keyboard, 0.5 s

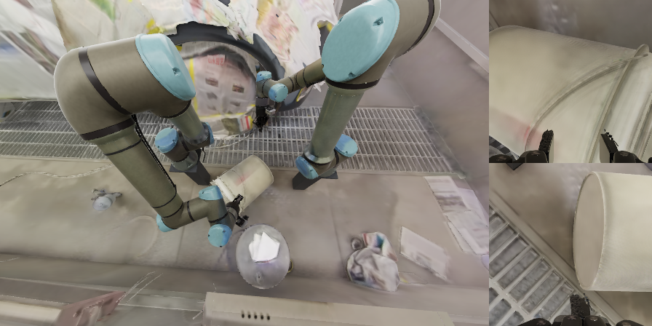R 87 727 586, -1 94 -33, -76 -22 -61, 0. L -61 775 141, 12 84 52, -59 48 -64, 40. Camera 1147, -2 90 43, 100 2 0

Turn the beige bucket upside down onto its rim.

R> a21 f21 s6 k2 q2 x1 L> d23 f5 w4 k2 q1 j3 x1
